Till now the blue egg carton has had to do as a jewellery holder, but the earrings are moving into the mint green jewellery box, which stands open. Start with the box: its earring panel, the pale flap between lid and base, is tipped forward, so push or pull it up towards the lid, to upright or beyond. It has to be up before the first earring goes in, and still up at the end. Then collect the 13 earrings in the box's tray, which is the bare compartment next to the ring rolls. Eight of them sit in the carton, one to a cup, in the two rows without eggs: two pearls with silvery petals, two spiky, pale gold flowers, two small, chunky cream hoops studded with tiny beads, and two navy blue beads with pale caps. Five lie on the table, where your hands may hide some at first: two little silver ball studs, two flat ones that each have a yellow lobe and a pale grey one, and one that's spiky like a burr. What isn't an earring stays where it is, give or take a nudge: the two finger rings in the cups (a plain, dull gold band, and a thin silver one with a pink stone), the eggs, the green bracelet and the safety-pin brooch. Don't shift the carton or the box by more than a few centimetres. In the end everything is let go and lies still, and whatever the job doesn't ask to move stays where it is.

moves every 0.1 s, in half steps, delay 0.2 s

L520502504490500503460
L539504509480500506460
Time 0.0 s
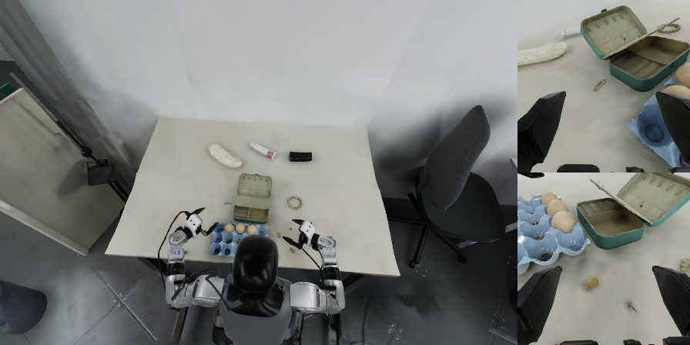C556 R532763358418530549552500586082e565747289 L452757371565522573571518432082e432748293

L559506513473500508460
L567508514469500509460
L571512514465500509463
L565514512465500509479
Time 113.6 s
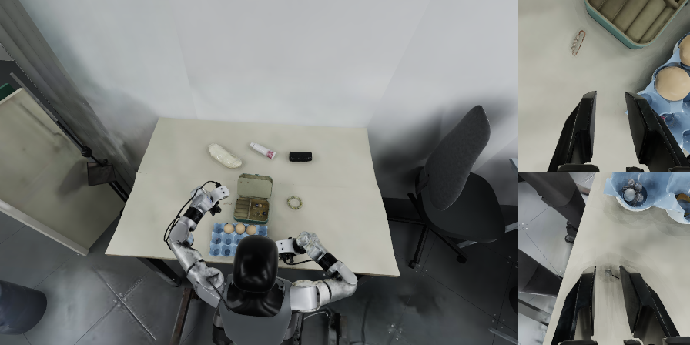C556 R523780334441580487480502598020e573734300 L460759379528594517552500414026e437713329

R502498502500500500491
R502498502500500500493
R502500502500500500495
R502500502500500500495
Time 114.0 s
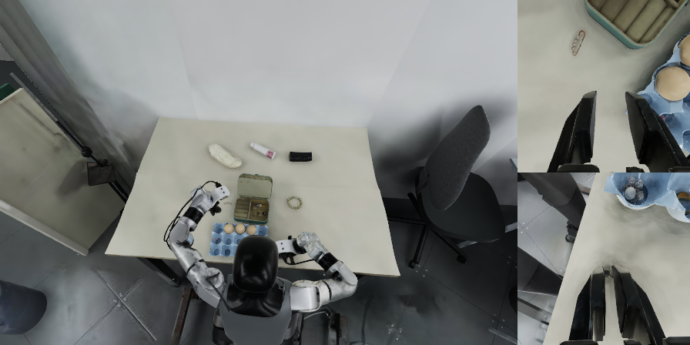C556 R523780334442580486480502598007e573734300 L460759379528594517552500414026e437713329

R502498502502500500495
R502470502500502500495
R502442502500502500504
R491412513502502502500
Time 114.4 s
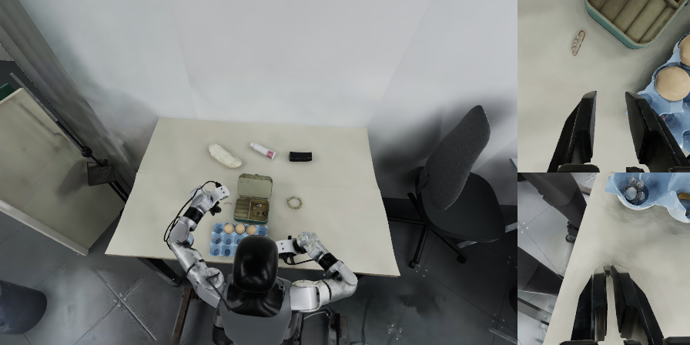C556 R523779334442580486480502598006e573733300 L460759379528594517552500414026e437713329

R482402524
R463428563512512495500
R450460597517524488500
R442490621523532484500
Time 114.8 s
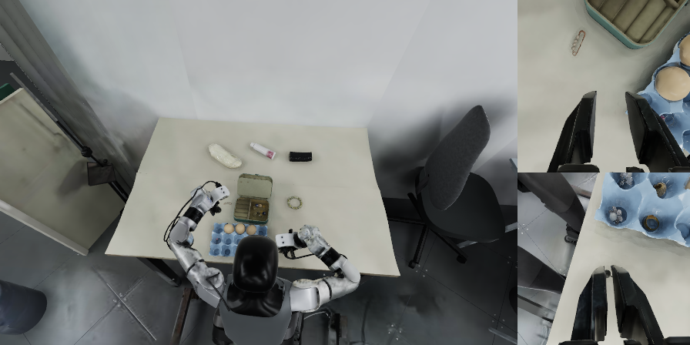C556 R522766337442581489481500598006e573729305 L460759379528594517552500414026e437713329

R451506633522536480500
R452508639522536480500
R452508641524536480500
R461520628523534482500
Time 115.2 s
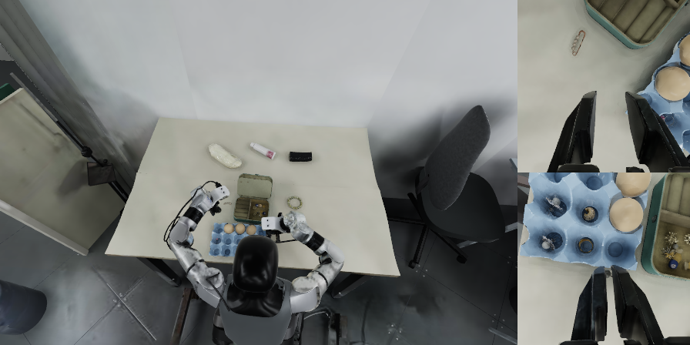C556 R510762357448585507494489599006e562728320 L460759379528594517552500414026e437713329

R470534613521528482500
R487550577513518489500
R498560548509508493500
R506548524508504497500
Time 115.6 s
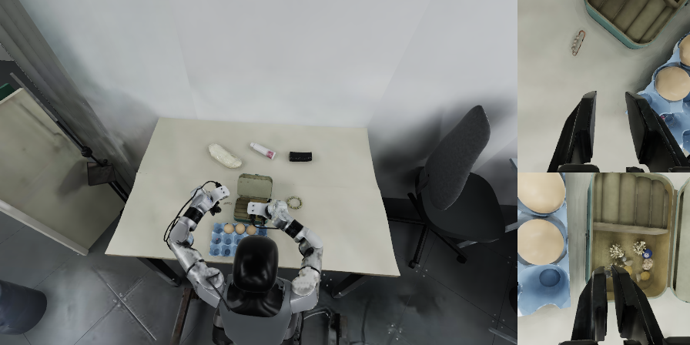C556 R501767376458588524509478597006e546727329 L460759379528594517552500414026e437713329

R501532512506500497500
R499510510
R499502508
R503500506
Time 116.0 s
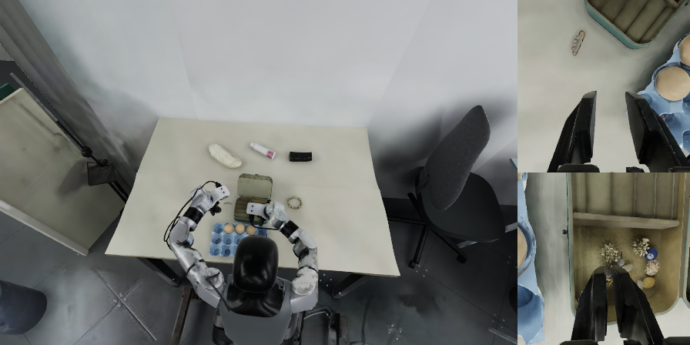C556 R501775379460588527512476596006e542730329 L460759379528594517552500414026e437713329

R502498504
R504498504
R502498504
R502498504
R502498504
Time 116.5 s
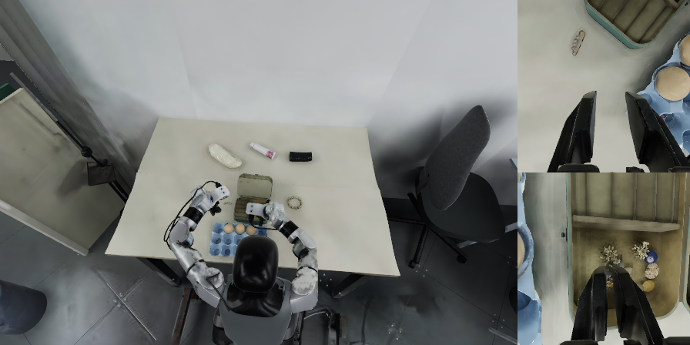C556 R501776380460588527512476596006e542730329 L460759379528594517552500414026e437713329

R502498504
R502498504
R502498504
R502498504
R502498504
R502498504
R502498504
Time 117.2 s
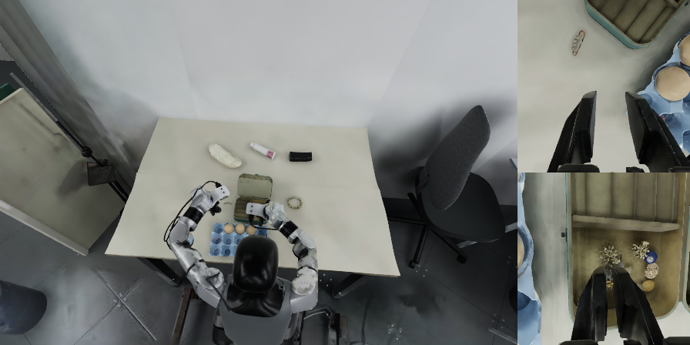C556 R501776380460588527511475596006e541730329 L460759379528594517552500414026e437713329

R502498504
hold
hold
hold
R502498504
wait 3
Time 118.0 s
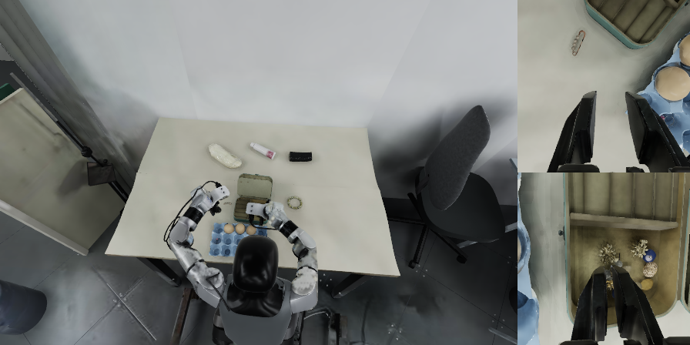C556 R501776380461588528512475596006e541730329 L460759379528594517552500414026e437713329

hold
hold
R498498500500500500515
R498498500500500500515
R498498500500498500510
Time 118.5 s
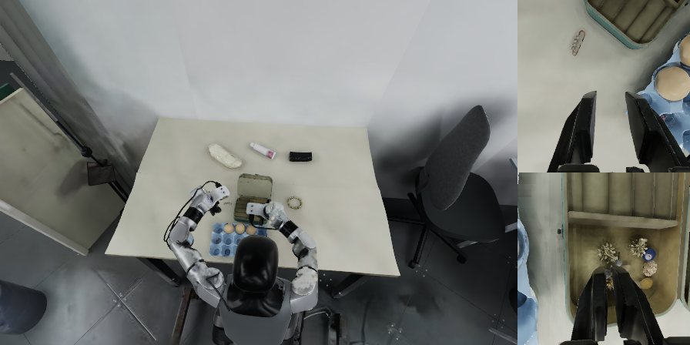C556 R501776380461588528512475596008e541730329 L460759379528594517552500414026e437713329

R494496499
R494496499
R494496501
R494466501
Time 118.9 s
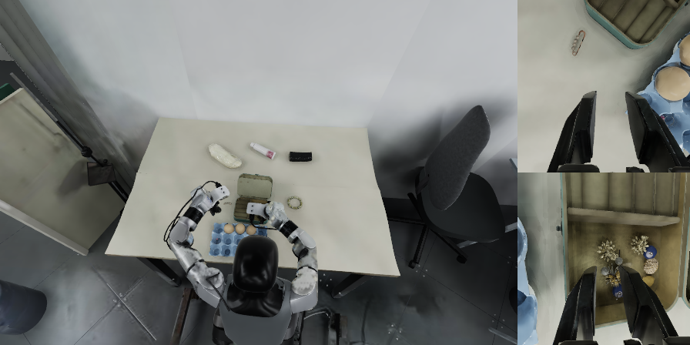C556 R502776380462588528512475596019e541730329 L460759379528594517552500414026e437713329

R494436501
R491412487500496500500
R485408471496494498500
R478436438486484483500
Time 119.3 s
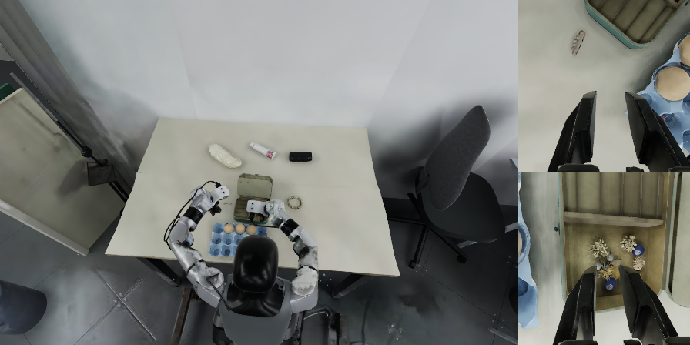C556 R502770381463589528511474596019e542727330 L460759379528594517552500414026e437713329

R474464414477476470500
R473492392472470458500
R474504386470468456500
R478514387470468454500
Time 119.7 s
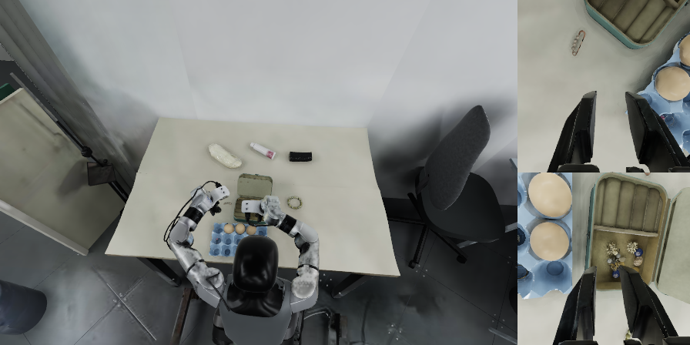C556 R499758371472594519499480598019e541718332 L460759379528594517552500414026e437713329

R483522395472470454500
R489540421481482470500
R495556444489494485500e478510498
R500542472494500497500e496510498
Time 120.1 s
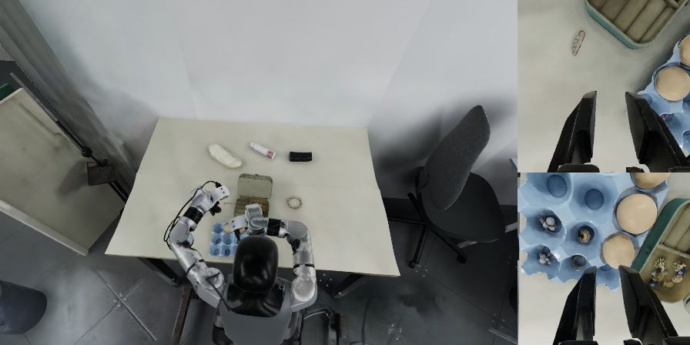C556 R494760353496600502476497597019e532712334 L460759379528594517552500414026e437713329

R500522482
R499506494
R498502496
hold
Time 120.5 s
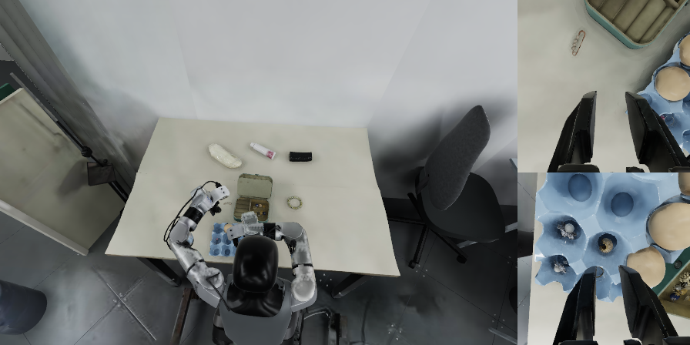C556 R494766349501600499475501597019e529713333 L460759379528594517552500414026e437713329

hold
hold
R498502496
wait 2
R498518500498500498500
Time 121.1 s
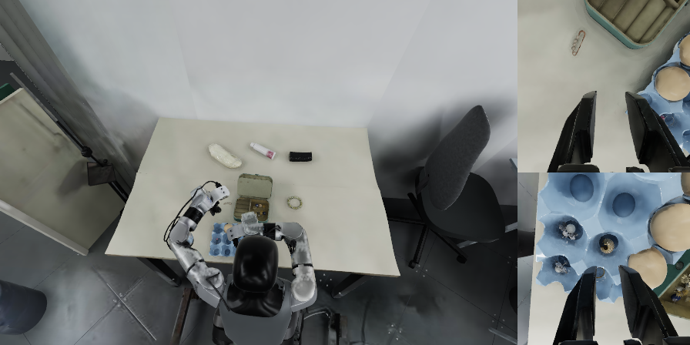C556 R494766348501600498475502597019e529714333 L460759379528594517552500414026e437713329

R496534502494500495500
R498542504495500494500
R501538506
R505532506
R502528504
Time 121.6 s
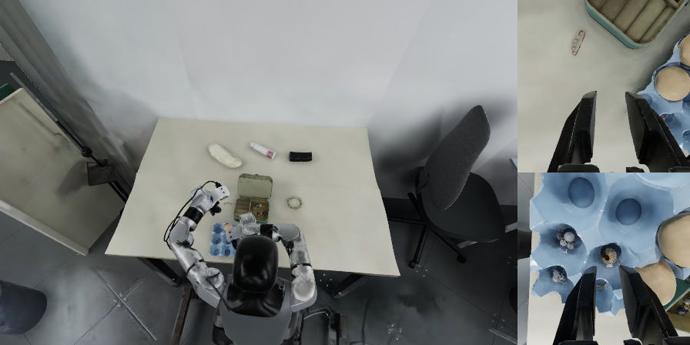C556 R493771348503600495475505597019e527716333 L460759379528594517552500414026e437713329

R502522504
R500518502
R500512504
R500508502
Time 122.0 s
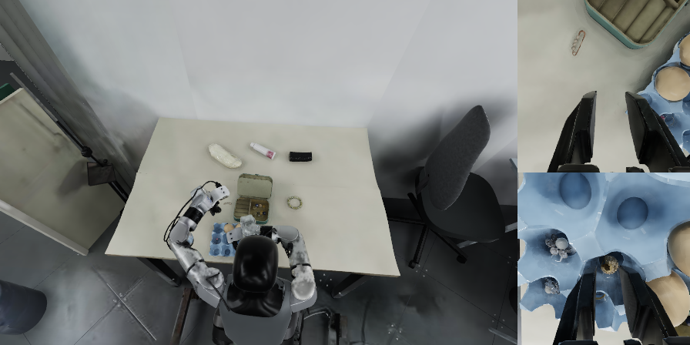C556 R494775348503600495475505597019e527719332 L460759379528594517552500414026e437713329

R502504502
hold
hold
hold
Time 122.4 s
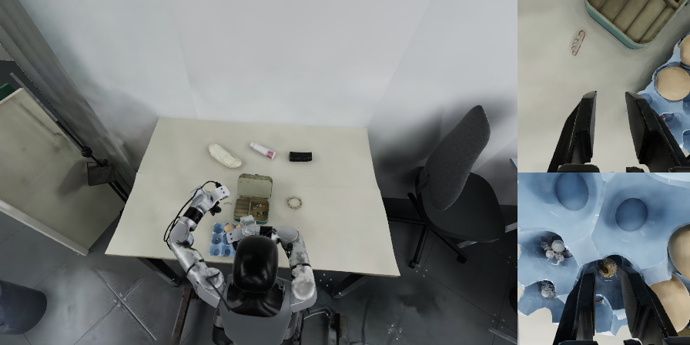C556 R494776349503600495475505597019e527720332 L460759379528594517552500414026e437713329

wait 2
R502502502500500498494
R502502500500500498494
R500502500500500500490
R498500498500500500491
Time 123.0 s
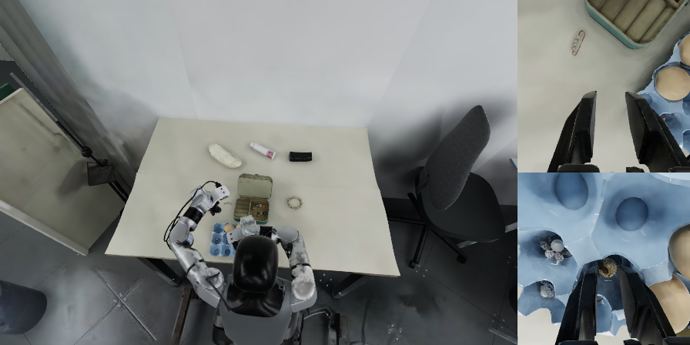C556 R494776349503600496475505597016e527720332 L460759379528594517552500414026e437713329

R498500498500500500492
R500500500500500500495
R500500500500500500495
R500500500500500500504
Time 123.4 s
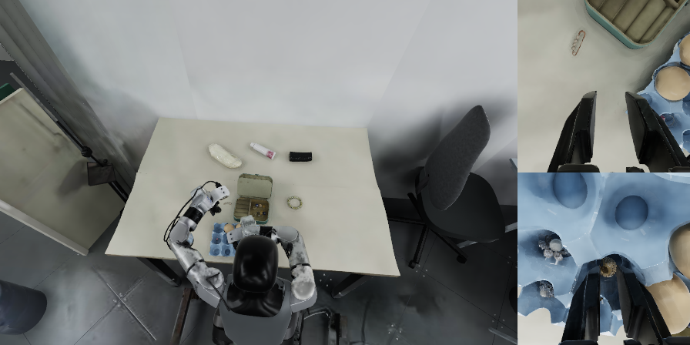C556 R494777349503600496475505597013e527720332 L460759379528594517552500414026e437713329

hold
R500472500
R500446500
R498416498
R497404494
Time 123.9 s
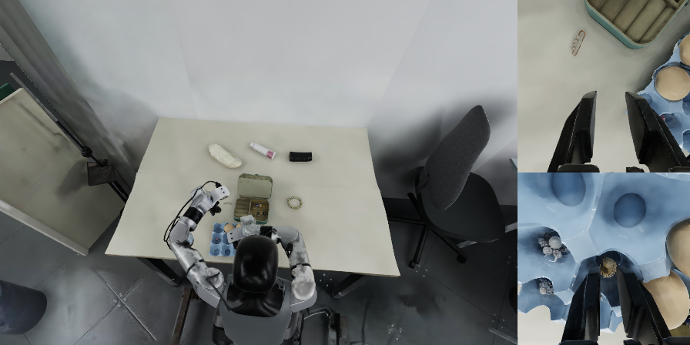C556 R494774350504600497475504597014e527718332 L460759379528594517552500414026e437713329

R510416519506504505500
R520432544517508511500
R535462583530512517500e552474499
R542478611542512522500e558494499
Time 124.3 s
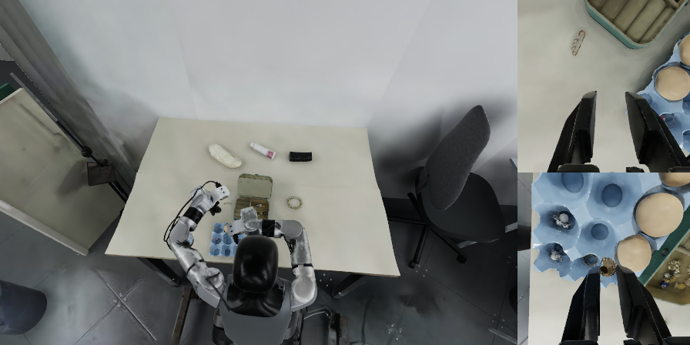C556 R496760352503600501477500597014e530709333 L460759379528594517552500414026e437713329

R544500615544514524500
R542512611546514524500
R525534584533508515500
R515552557519504508500
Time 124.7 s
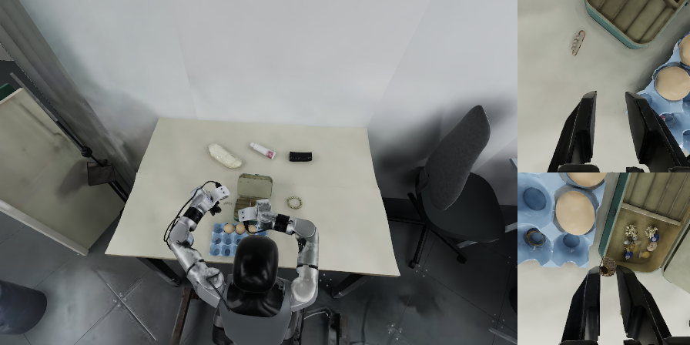C556 R504759369492597523487477596014e539709333 L460759379528594517552500414026e437713329

R503560532508500503500
R504560520
R501544512
R499530508
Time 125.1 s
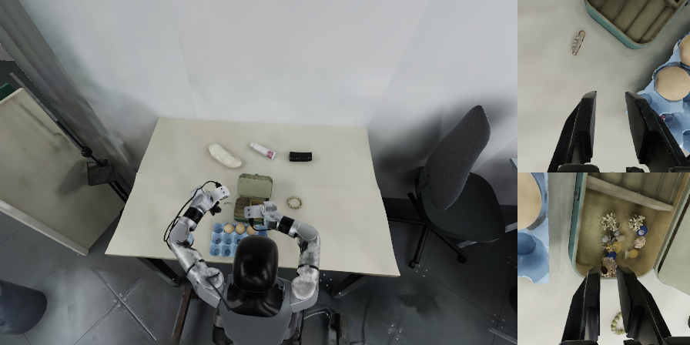C556 R507769378488594532492467594014e542718332 L460759379528594517552500414026e437713329

R499510508
R498502504
R500498504
hold
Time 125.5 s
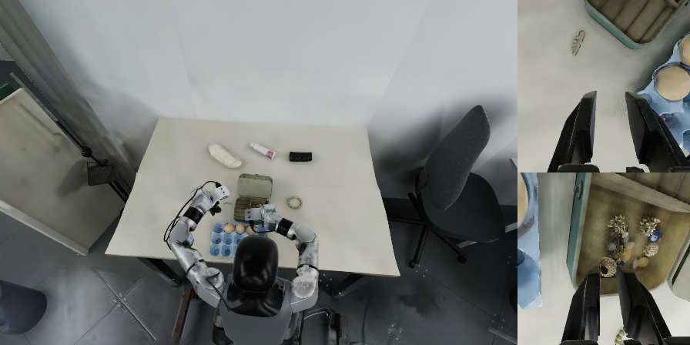C556 R507774379488593533491465593014e541721332 L460759379528594517552500414026e437713329

hold
hold
hold
hold
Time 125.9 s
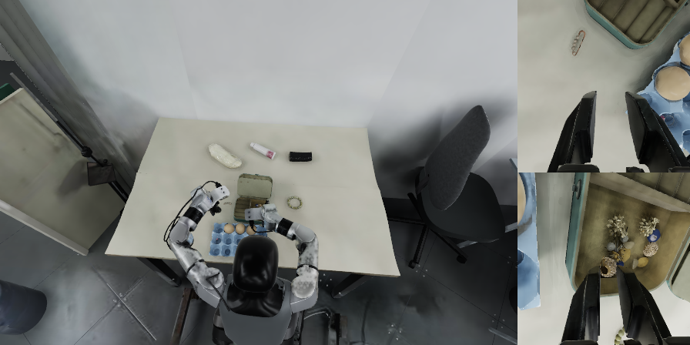C556 R507775379488593534491465593014e541721332 L460759379528594517552500414026e437713329

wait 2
R500498500500500500514
R498498500500500500509
R498498498498500500505
R500500496
hold
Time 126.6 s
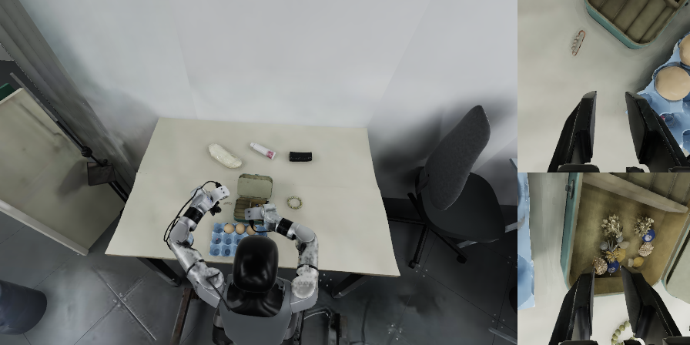C556 R507774380488593535491464593023e541721332 L460759379528594517552500414026e437713329

hold
R499470494
R499440492
R484432455490498497500
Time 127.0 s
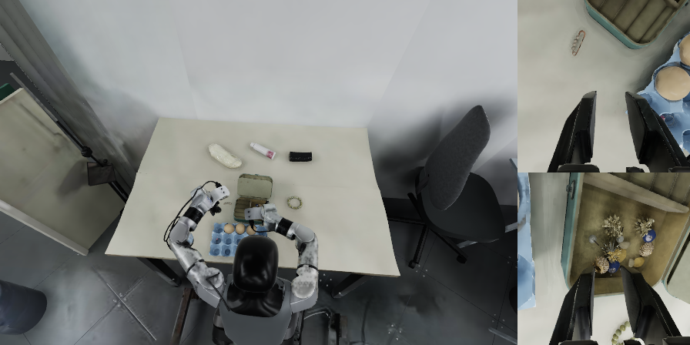C556 R507774380488593534491465593022e541720332 L460759379528594517552500414026e437713329

R469444416477494494500
R459472377467490491500
R460490359463490487500
R457502347459490486500
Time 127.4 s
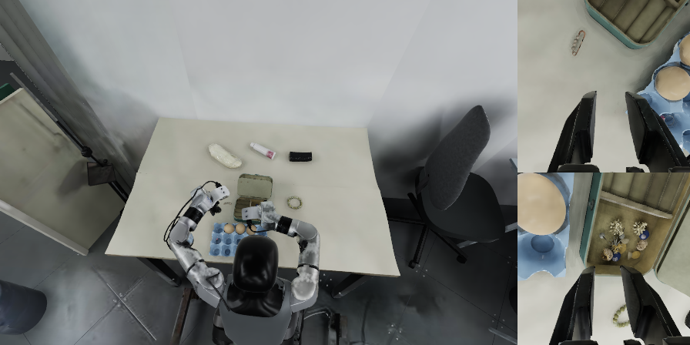C556 R505763372491596527488472595022e540714333 L460759379528594517552500414026e437713329

R459504349459490486500
R471518380469494489500
R480530411479498494500
R490524453490500497500
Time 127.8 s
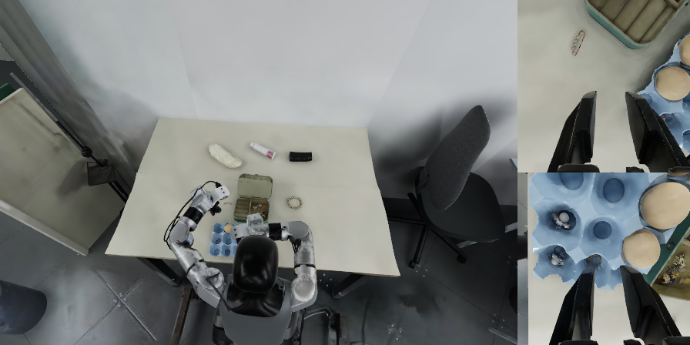C556 R497763347498600505480495598022e533712334 L460759379528594517552500414026e437713329

R496512478
R499502492
R500500496
R500500496
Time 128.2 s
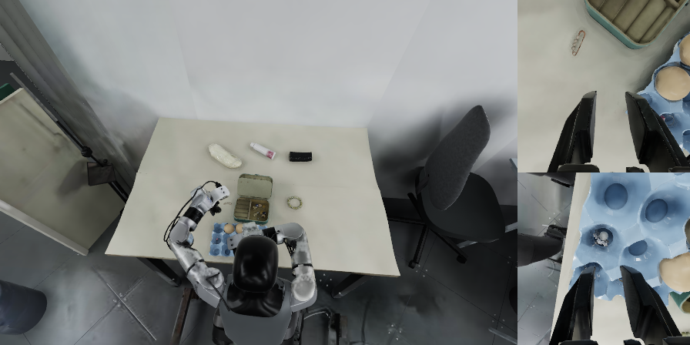C556 R495766339500600499479501598022e529714333 L460759379528594517552500414026e437713329

hold
hold
R491514493
R485530489
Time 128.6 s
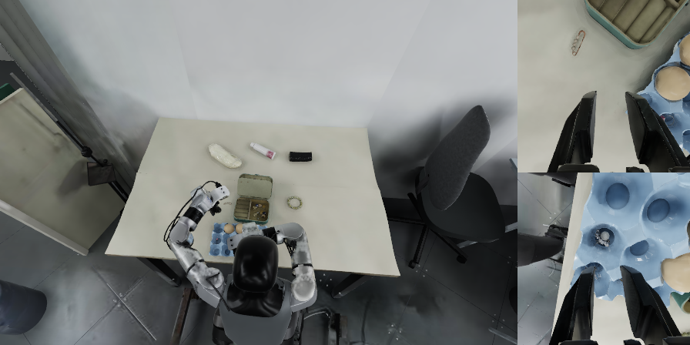C556 R495766339501600498479502598022e529715333 L460759379528594517552500414026e437713329

R487538489
R494538495
R498534500
R498530500
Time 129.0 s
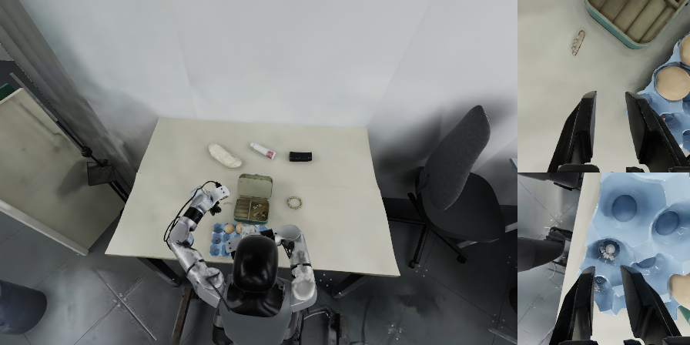C556 R493771337500600497479502598022e528718333 L460759379528594517552500414026e437713329

R500524502
R500520500
R498514500
R498508498
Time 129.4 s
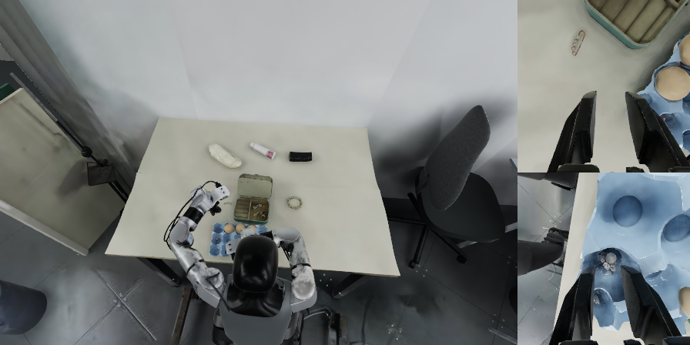C556 R493775337500600498480502598022e527721332 L460759379528594517552500414026e437713329

R500506498
R500504498
R500504498
R500506498
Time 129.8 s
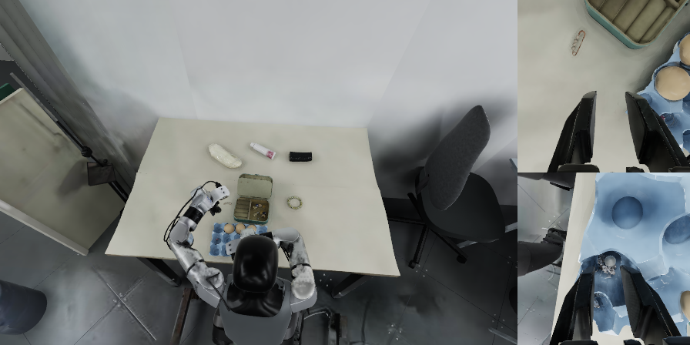C556 R493776337500600498480502598022e527722332 L460759379528594517552500414026e437713329

R500504498
R500504498
R500506498
R500506498
R500504498
R500504498
R500504498
R500504498
R500506498
R500504498
R500504498
R500504498
R500504498
R500504498
R500504498
R500504498
R500504498
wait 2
R500502498498500500494
R500502498498500500494
R500500498498500500489
R500498498500500502490
R500498500500500500491
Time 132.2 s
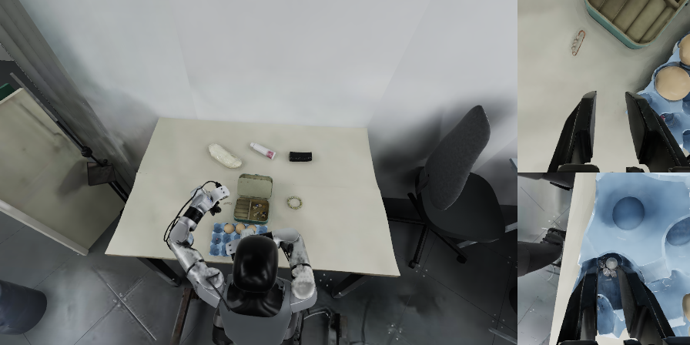C556 R493777337500600498479502598016e527722332 L460759379528594517552500414026e437713329

R500500500500500500494
R500500500500500500494
R500500500500500500504
hold
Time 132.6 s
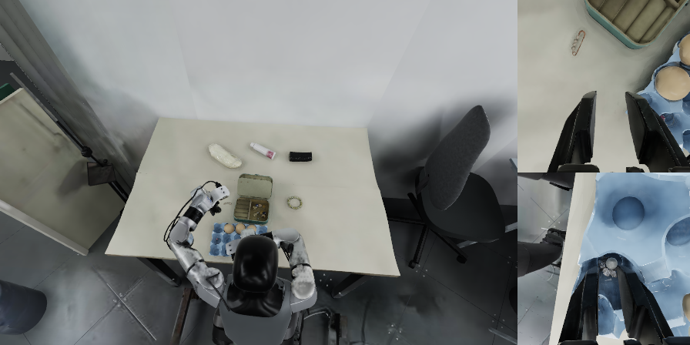C556 R493777337500600498479502598015e528722332 L460759379528594517552500414026e437713329

R500470500
R500442500
R501414506500502502500
R505408510498504504500
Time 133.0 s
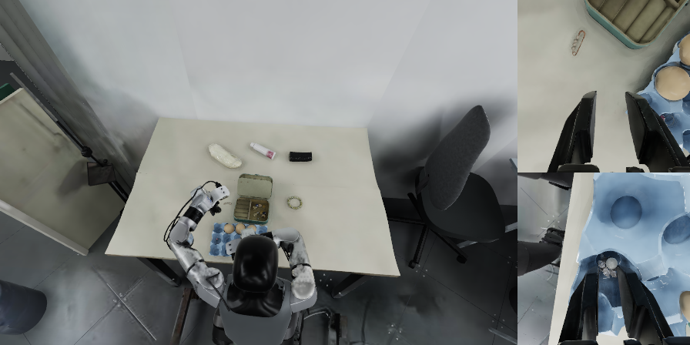C556 R493774338500600499479501598015e528720332 L460759379528594517552500414026e437713329

R511432535503518516500
R515460555508532527500
R519482577515542533500
R520488591519544534500
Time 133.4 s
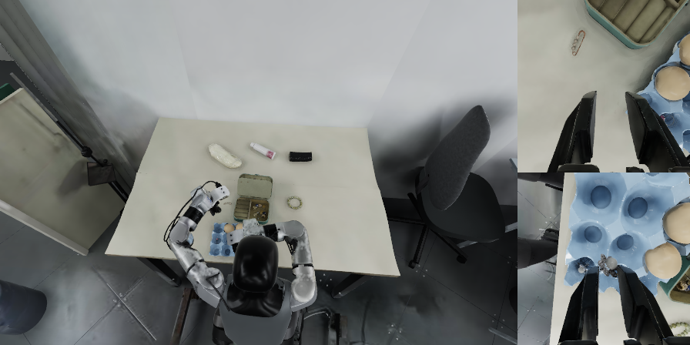C556 R495762343496600502486497599015e531711333 L460759379528594517552500414026e437713329

R521490601521546534500
R521488607525546536500
R522486609525546534500
R524484608525546534500e525522492
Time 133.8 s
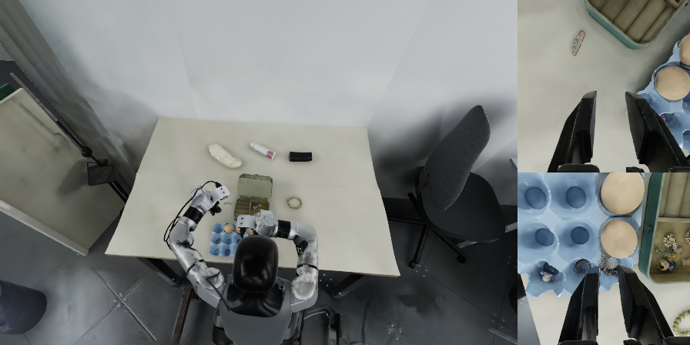C556 R499762357479597514515489598015e540717333 L460759379528594517552500414026e437713329

R524484608525546534500e517520492
R523488600521544536500
R515510585517534531500
R512528571516526523500
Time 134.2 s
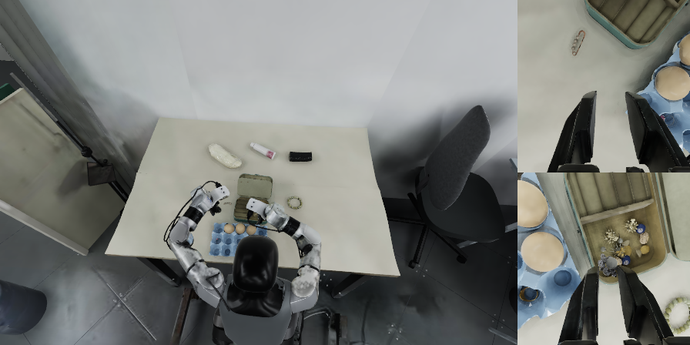C556 R504763374468589534544482588015e544722331 L460759379528594517552500414026e437713329

R508546549511514513500
R505554532508506505500
R500540518506500501500
R497528510
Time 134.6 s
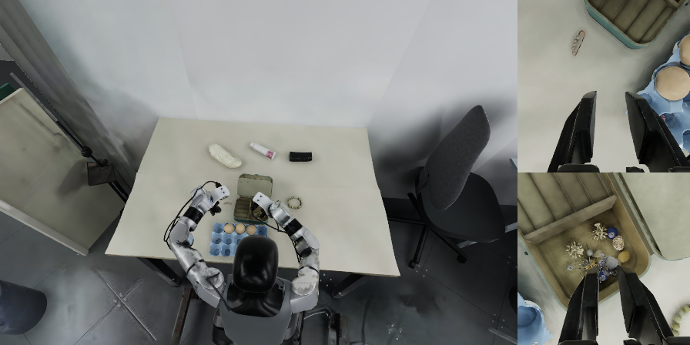C556 R507771384464583543559484579015e544729329 L460759379528594517552500414026e437713329

R497508506
R496500502
hold
hold
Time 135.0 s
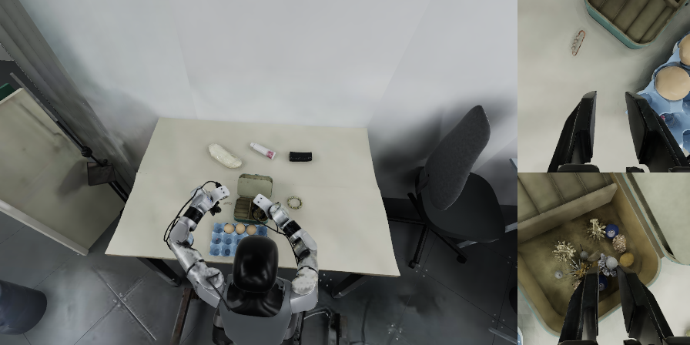C556 R507776386463581545559483579015e542731328 L460759379528594517552500414026e437713329

R500496500
hold
hold
hold
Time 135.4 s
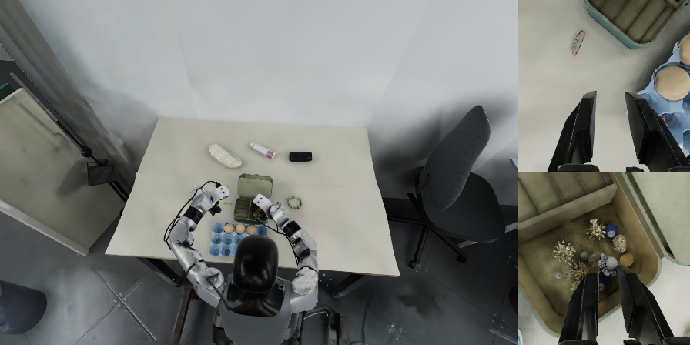C556 R507776386464581545559483579015e543731328 L460759379528594517552500414026e437713329

hold
hold
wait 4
R498498502500500500514
R498498502500500500508
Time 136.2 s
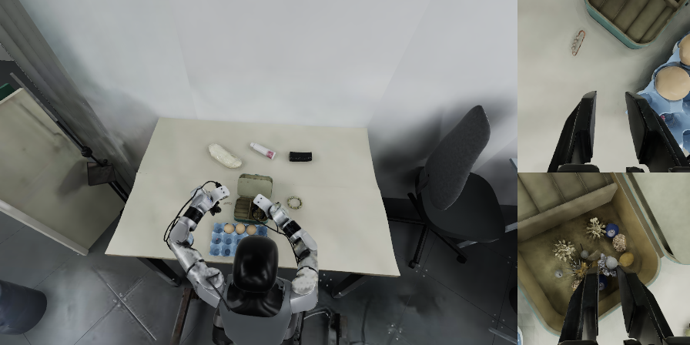C556 R507776386464582545559482579015e543731328 L460759379528594517552500414026e437713329

hold
hold
hold
hold
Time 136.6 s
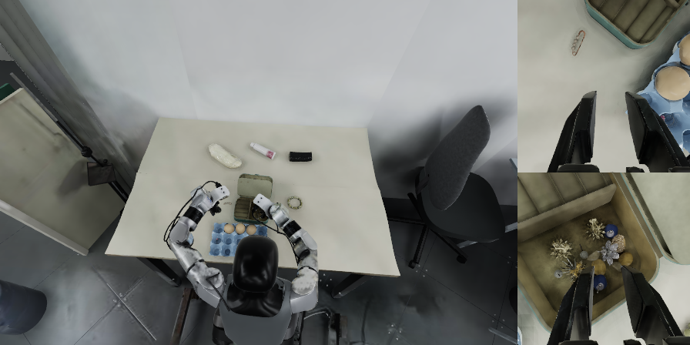C556 R507776386464582545559482579024e543731328 L460759379528594517552500414026e437713329

hold
R499468494
R499438488
R497434460495482490500
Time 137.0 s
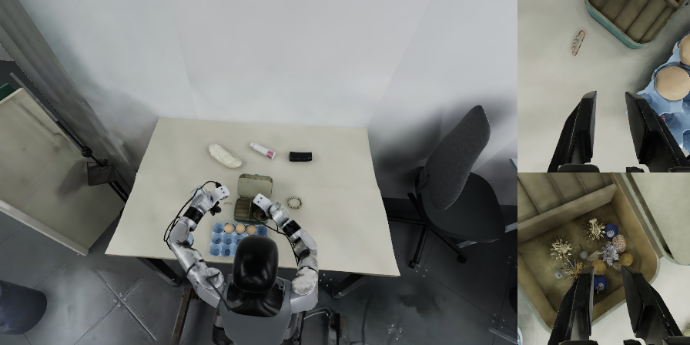C556 R507775386464582545559482579024e543730328 L460759379528594517552500414026e437713329

R492452436486466481500
R494482410481454470500
R495500396477450468500
R498508390477450466500
